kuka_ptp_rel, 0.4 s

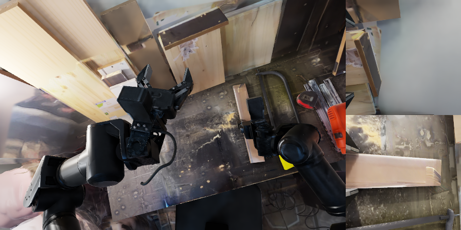R joints -19 -26 31 -98 -78 65 -54, 444 -129 21, 43 9 -90, 19 -98 0, 52. L joints -44 46 -38 -135 89 36 69, 508 110 427, 97 -15 -21, -15 -99 0, 90. Camera 306 -3 852, 19 22 -96, 4 -98 -22

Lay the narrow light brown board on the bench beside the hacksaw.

R: PTP_REL {A1 0.00, A2 -0.19, A3 0.04, A4 0.01, A5 -0.01, A6 -0.11, A7 0.42}
R: GRIP(79.5)
L: GRIP(90.2)
